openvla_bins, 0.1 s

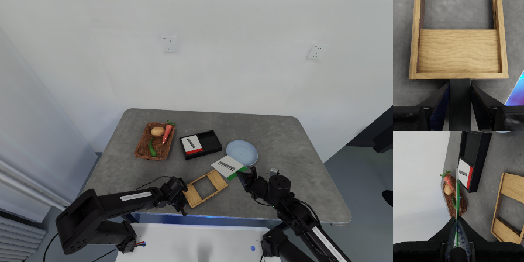R 179 181 675, -53 -31 79, 20 86 46, 3. L -65 345 805, 40 41 82, 53 63 -57, 26. Camera 851, 3 -67 -74

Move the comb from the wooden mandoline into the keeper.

128 128 128 128 128 128 0 128 128 128 128 128 128 0
